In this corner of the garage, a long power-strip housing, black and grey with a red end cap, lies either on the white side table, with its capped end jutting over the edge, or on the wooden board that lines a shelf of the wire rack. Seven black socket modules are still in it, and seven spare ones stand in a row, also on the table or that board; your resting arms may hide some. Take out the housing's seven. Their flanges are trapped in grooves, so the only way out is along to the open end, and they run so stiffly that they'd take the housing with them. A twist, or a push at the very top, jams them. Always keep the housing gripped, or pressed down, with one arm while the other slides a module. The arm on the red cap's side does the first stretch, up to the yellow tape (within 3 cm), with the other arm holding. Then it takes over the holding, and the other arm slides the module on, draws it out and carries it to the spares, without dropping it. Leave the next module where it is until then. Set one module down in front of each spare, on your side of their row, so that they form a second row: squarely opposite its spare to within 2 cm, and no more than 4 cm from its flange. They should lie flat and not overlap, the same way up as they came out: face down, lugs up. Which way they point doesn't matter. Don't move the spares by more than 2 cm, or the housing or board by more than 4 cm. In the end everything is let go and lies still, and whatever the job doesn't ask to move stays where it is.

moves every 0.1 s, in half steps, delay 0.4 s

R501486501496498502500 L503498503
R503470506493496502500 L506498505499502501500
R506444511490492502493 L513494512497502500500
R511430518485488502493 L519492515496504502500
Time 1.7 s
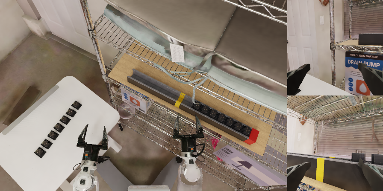C565 R558746338495472596600496504088e550762198 L445758327510500600600501490088e455752184

R510430515489490500495 L518490513
R515436525486492501492 L522488518496504502493
R518444539479492502493 L529488524493506502493
R517444535484494499500 L528484523496504502500
R518446533479496499491 L532484527494506503495
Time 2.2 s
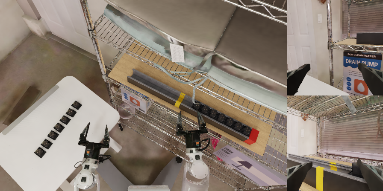C565 R559735341489483598599499511082e555765205 L448757329512502599599501488088e454754187

R521446536470496500491 L541484532492508503500
R515448525484498499495 L529482524496506502500
R510468512486502498494 L531482526496506502495
R506484508477506498494 L538484532492506503500
R504488504479506494494e674428527 L548476539492508503493
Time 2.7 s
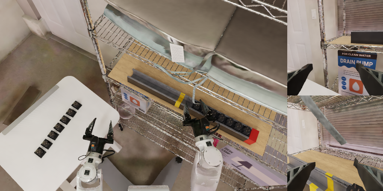C565 R564724350483507598599504517068e568770225 L456755336517510598599502483077e452759193

R503498500480504495500e630434525 L548478539492508503500
R501502499483504495500e584448521 L547476538492508503493
R501498499490504496500 L547480538492510503500
R499500499494502497500 L547478541492510503493
R499500499494504497500e527478512 L547482541490508505500
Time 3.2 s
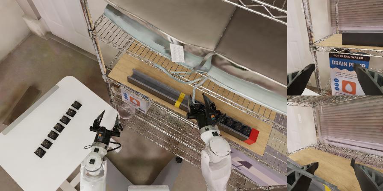C565 R565719352486520597599507513061e590763239 L466751344522517596597503477069e450765207

R499500499491504498494e530474517 L548478539492508503493
R498500496490504499494 L548480539490508502500
R500508492484512499491 L547480541490508502493
R498516487477518498494e520468552 L547480541492508503495
R495520482474518498491e535450551 L547484541496510502493
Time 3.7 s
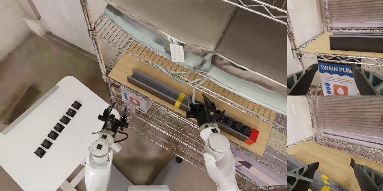C565 R565719352490528596599505509058e601755244 L478746353528527592595503470058e449769227

R500512489486512498493 L528490523493506502500
R501516487486514498500 L529490522489504503500e345440594
R502522486482518499500e584374515 L541486530485506505500e331420621
R508520488484518496500 L544488541479508511500e350404642
R511522494484520496500 L546498548476508514500e395400640
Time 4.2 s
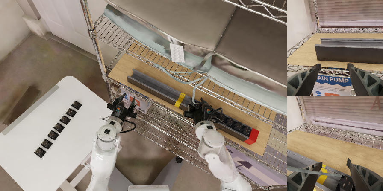C565 R565723349502544590600505495045e608743254 L488742362534532588593503463048e447767247

R507524495482520499500e532354527 L540498551479508514500e437406624
R513516498487516499500e518394516 L523498537488504510500e466434578
R516516501487518499500e505406518 L517492526495502506500
R510516501487518499500 L522494520494504503500
R509512502490516499500 L522490520494504503500e501468537
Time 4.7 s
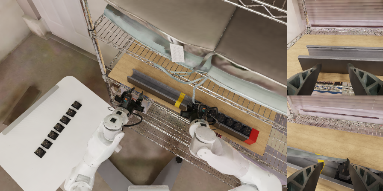C565 R565728346514556581598505480044e620717259 L500738370540542582590500456047e432756265

R506510503493512499500 L515496514e490468529
R506508503492512500500 L508496512499500501500
R504508501492514500500 L509498511496502502500
R506506503492514500500 L512496511e488470522
R504508501492514500500 L513496509497502500500e482464522
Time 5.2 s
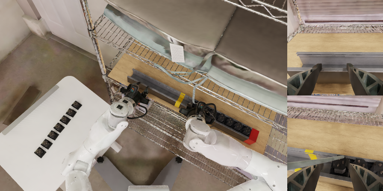C565 R567732346525564573594503466044e621696264 L504736375541546579589501454047e429746278

R506504503494510500500 L503498508
R503502503496508499500 L503498508
R503506500494510500500e485466510 L505498507499502501500e485470513
R501502501497506500500 L506498503e483472512
L496498504
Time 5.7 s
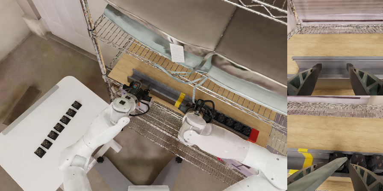C565 R567734347531569565590501456044e617685268 L507735377542548577588500452047e427740282

hold
hold
hold
hold
L503512500504498498500
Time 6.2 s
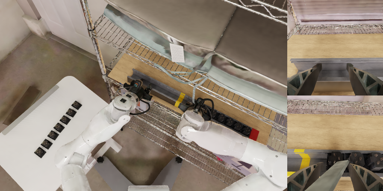C565 R568735346534571562588500452044e615681270 L508735378542549576587500451047e425736283

L506522500507498495500
R503510503 L510536495507498495500e478500485
R505518507500502500500e493476499 L508538497510498495500e478498485
R512528514e490472502 L506542497
R518530522 L503544494
R519532523 L498536496
R514528521 L497534497
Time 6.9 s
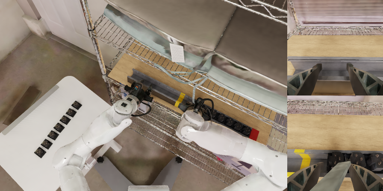C565 R568737347534571562588500452044e615681270 L509739378542542580589500453047e423737281

R509516514500502500485e490484505 L497530497
R505508507500502500485e487474502 L497528494494500503500
R493500507501500499491 L497528494494500503500
R482502511 L497528494494500503500
R460502523 L497528494494500503500
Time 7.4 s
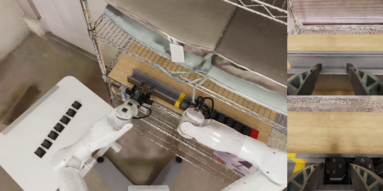C565 R571743352534571561587500451039e613678271 L510744378543539581588500453047e421738279

R442500533e442470548 L497528494494500503500
R460498523e455470531 L497528494494500503500
R464496524 L497528494494500503500
R450498530 L497528494494500503500
R454498526 L497528494494500503500
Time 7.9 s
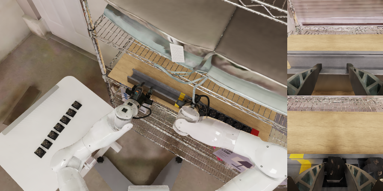C565 R564744357535571562587500451030e606673277 L510744378543539581588500453047e421739279

R468498520 L497528494494500503500
R470500518 L497528494494500503500
R479500511500500500519 L497528494494500503500
R494498503500500500519 L497528494494500503500
R494490489499500501512e495484493 L498518496494500503500
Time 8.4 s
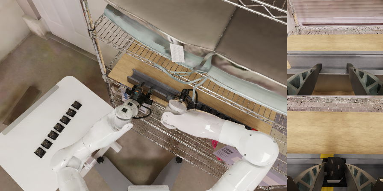C565 R554743362535570562587500451030e596669284 L510744378543539581588500453047e421739279

R488482478e495478490 L499506499493500505500
R483470462 L501484501494500503500e502484515
R482466448 L502462504
R512476451504500498500 L510458498497500503500
R544492459506500497500 L521466489494500503500
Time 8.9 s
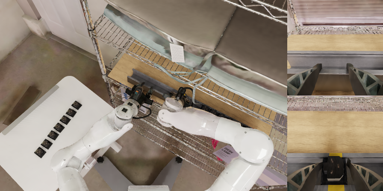C565 R551741362534571562587501451048e594668285 L510744378543541581588500453047e422738280

R564506461504500496496 L537480477490502505500
R564506464504498496500 L543486474488502508500e532478533
R564508464504500496500 L550490473485502508500e535468538
R564508464504500496500e542498443 L550492473485500510500
R565508462506500497500e541498438 L553496470482500511500
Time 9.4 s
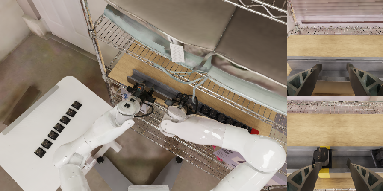C565 R557737351536568564587501451047e600665277 L513738376541547578589500454047e426735285

R565506465 L555496470483502509500e545462536
R564510464503500497494 L556494472488502508500e538450535
R562508465506500497494 L556494472489500509500
R554508465 L554498471489500506500
R537512474501500499500e524520451 L551498474493500502500e535462521
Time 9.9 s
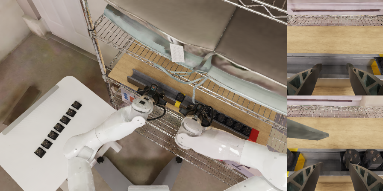C565 R574738343538564567587500451045e612667263 L526737368537562569588499453047e438729293

R523512484e509500470 L549500477496500502500e523456519
R517510488 L543498480
R512508492501498499500 L535500483499500504500
R505514494 L526502486e515466511
R498518493e490478505 L522498491e505458510
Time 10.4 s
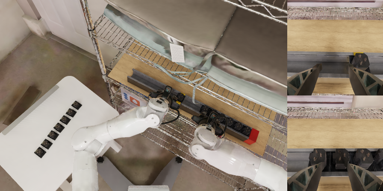C565 R586740337539561569587500450040e621675250 L539736361535569564589499453047e447720299

R497518494e486468509 L515498495499500501500
R498514496 L514502494
R497514494 L515500492
R496514496 L514500494e503470506
R497518494e488480510 L515500492e502462507
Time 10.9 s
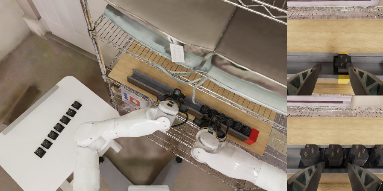C565 R587743335539560570587500451040e621674248 L546736358533570563589500454047e451712302

R497520492e488478510 L507498498
R500520489 L504500498
R500520489494500503500
R498520487494500503500
R498520487493500502500
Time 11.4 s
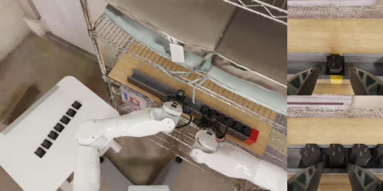C565 R587744336539558571587501451039e620670250 L549736357533570563589500454047e453708303

R498520487494500500500
R498520487494500500500
R498520487493500502500
R498520487493500502500
R498520487493500502500
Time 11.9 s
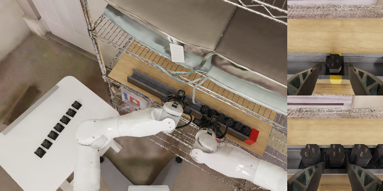C565 R587744336539558572587501451039e619669250 L549736357533570563589500454047e453707303

R498520487493502502500 L500508506
R498520487493502502500 L500516508500502500500
R498520487493500502500 L503526517
R499520486493500502500 L507530522e506496500
R499520486493500502500 L508530524e510496501
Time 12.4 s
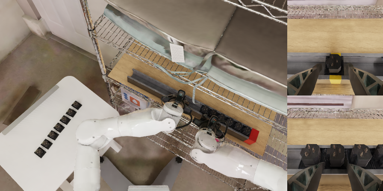C565 R587744336540558571587501451039e619669250 L549736357533570563588500453047e453707303

R498520487493500502500 L509524522
R498520487493500502500 L506516514499500501481
R499520486493500502500 L503510506499500501481
R499520486493500502500 L478504515500500500489
R498520487493500502500 L457502523
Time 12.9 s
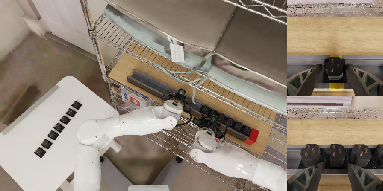C565 R587744336540558571587501451039e619669250 L552742362534570563588500453047e453708303

R498520487493500502500 L436502534
R499520486493500502500 L435500535
R499520486493500502500 L431500537
R498520487493500502500 L453500524
R498520487493500502500 L453500524
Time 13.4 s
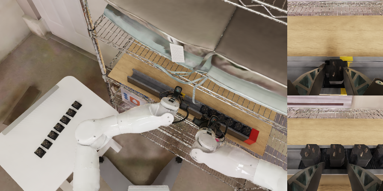C565 R587744336540558571587501451039e619669250 L545744366534571562588499452029e450708302

R499520486493500502500 L445500530
R499520486493500502500 L428500540
R498520487494502503500 L451500526
R498520487493502502500 L451500526
R499520486493500502500 L442500531
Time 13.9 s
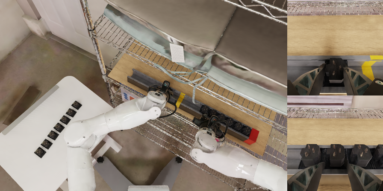C565 R587744336539558571587501451039e619669250 L532744374534571562588499452029e440708301

R499520486494500500500 L425500540
R499520486 L450498527
R498520485493500502500 L451498526
R498518485493500502500 L443498532e471478490
R498518485493500502500 L424498541e468474487
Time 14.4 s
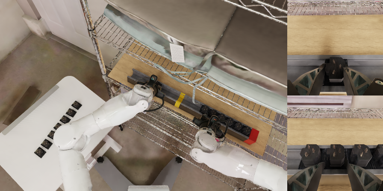C565 R587744337539558572587501451039e619669250 L518744381534571562588499452029e431706298

R498518485493500502500 L447498528
R498518485493500502500 L449502526
R497518486493500502500 L442502531
R497518486494500500500 L422502540
R499518486494500500500 L450500525e487478493
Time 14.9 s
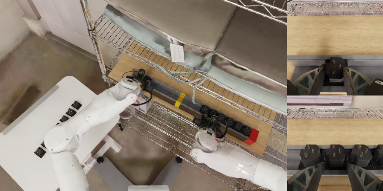C565 R587744337539558572587501451039e619669250 L505743388534570562588499453029e425703296

R498520485493500502500 L453500524e490476496
R498518485493500502500 L445500530
R497518486493500502500 L439500534
R497518486493500502500 L439500534500498503486
R499518486493500502500 L438500535499500501486
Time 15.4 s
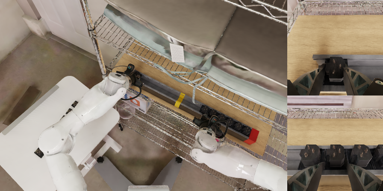C565 R587744337539558572587501451039e619669250 L494744394535571562587499451029e421700294

R499518486494500500500 L443500532500496500487
R498518487494502500500 L449498510501492501490
R497518486494500500500 L459498492500490500490e474486484
R497518486493500502500 L459498465500482500490e456492471
R498518485493500502500 L461498445500474503490
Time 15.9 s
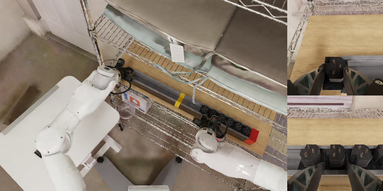C565 R587744337539558572587502451039e619669250 L480743402534571562588499452029e419698292

R498518485493500502500 L478500447500480500490
R497518486493500502500 L481502447500480500490
R498518487493500502500 L469504439500474500490
R498518487493500502500 L475504444500478500490
R498518487494500500500 L474512449500478500490
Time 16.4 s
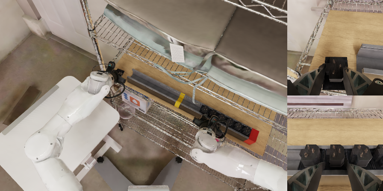C565 R587744337539558572587501451039e619669250 L470743394523571567595500468028e411697286

R498518485494500500500 L464518448500472500490
R498518485493500502500 L470518456500478500490
R497518486493500502500 L473524464500476500490
R498518487493502502500 L463534463499466499490
R498518487494500500500 L460546463497464500490
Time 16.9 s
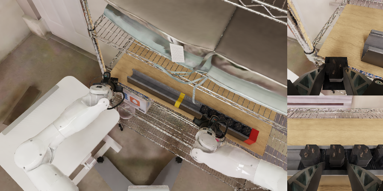C565 R587744337539558572587501451039e619669250 L461745381505570571600500492028e404699280

R498518485494500500500 L459548470499464501490
R498518485493500502500 L459556476499464501490e507532504
R497518486493500502500 L460560479499464501490e510532507
R498518487493500502500 L475536488499478499490
R498518487 L474536490500480500490
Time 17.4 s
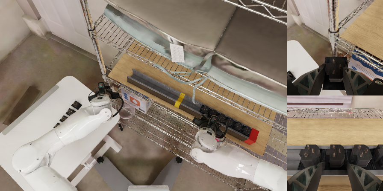C565 R587744337540558572587501451039e619669250 L452753373485570570598499522028e402702278

R498518487 L463548487500470500490
R498518485 L474542487497478500490
R498518485 L473538491499478501490
R497518486 L461546489500468500490
R497518486 L473540488499478501490e512498514
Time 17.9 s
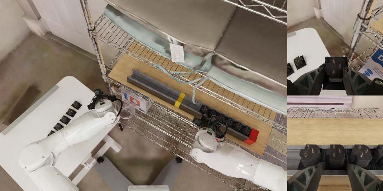C565 R587744337539558571587501451039e619669250 L443765369467571563588499547028e404707279

R498518487 L471538490499478501490e513496515
R498518487 L463544490501470501490
R498518487 L470540488499476501490
R498518485 L477534490499480501490
R498518485 L474532493500478500490
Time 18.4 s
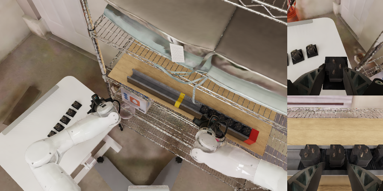C565 R587744337539558571587501451039e619669250 L436774367455571554576499564028e408711282

R497518486 L474536490500480500490e515496514
R498518487 L480524492500486500490e510486512
R498518487 L483516498499490501490
R498518487 L486516498500488500490
R498518487 L488516495500490500490
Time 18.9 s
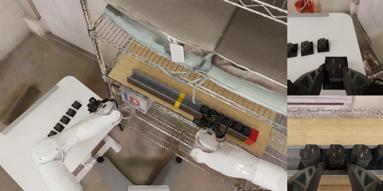C565 R587744337539558571587501451039e619669250 L429784364444571543561499579028e411713285

R498518487 L490514493500492500490e509486511
R497518486 L490514496500492500490e510482512
R498518485 L489508500500494503490
R498518485 L490510499499492501490
R498518487 L493510496500494500490
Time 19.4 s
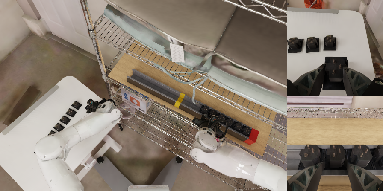C565 R587744337539558571587501451039e619669250 L426788363441571538553499585028e413712287

R498518487 L497506497e505488507
R498518487 Le503484506
R497518486
R497518486
R498518485
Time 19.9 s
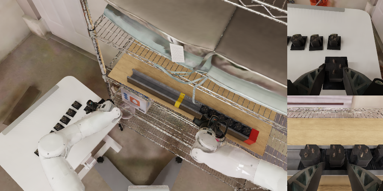C565 R587744337539558571587501451039e619669250 L424791362439571534549500587028e415710288

R498518485
R498518487
R498518487
R498518487
R497518486
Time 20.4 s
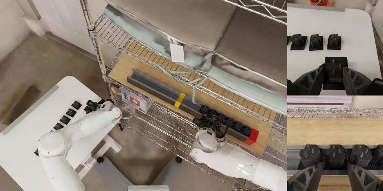C565 R587744337539558571587501451039e619669250 L424790363439571535549500587028e415710289

R497518486
R497518486 L487510505
R498518487 L475520509
R498518487 L462534511
R497518486 L461538513
R498518485 L466534510e509506505
R498518485 L479522508e510498507
R497518486 L485518508
R498518487 L490520505
R498518487 L493522499
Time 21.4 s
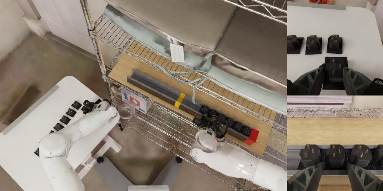C565 R587744337539558571587501451039e619669250 L417798366439571535549500587028e415712288

R498518487 L494518500
R498518487 L496518502
R498518487 L496516502
R498518487 L497514500
R498518487 L499514499
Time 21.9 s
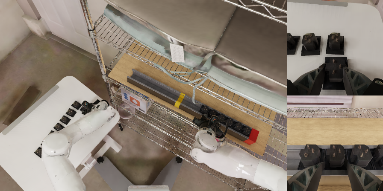C565 R587744337539558571587501451039e619669250 L415802367439571535549499587028e417713289

R497518486 L501510499
R498518485 L500504500
R498518485
R497518486
R498518487
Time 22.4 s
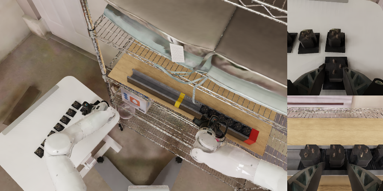C565 R587744337539558571587501451039e619669250 L414805367439571535549500587028e418715289

R498518487
R498518487
R498518487
R498518487 L500502500500500500514
R498518487 L500504500
R498518487 L500500500500500500509
R497518486e492486506 L500496500
R497518486e489482506 L508476494
